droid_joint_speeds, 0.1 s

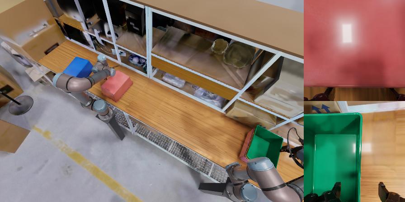R joints 47 -98 109 -100 -85 141, 412 -872 245, 3 8 -100, -5 -100 -8, 68. L joints 100 -96 127 -121 -90 -77, 359 901 121, 0 0 -100, -100 3 0, 88. Camera -303 -58 1479, 41 25 -88, 51 -86 0

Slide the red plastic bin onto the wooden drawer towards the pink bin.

[0.00, 0.00, 0.00, 0.00, 0.00, 0.00, 0.21, -0.16, -0.07, 0.07, 0.00, 0.00, -0.16, 0.00]
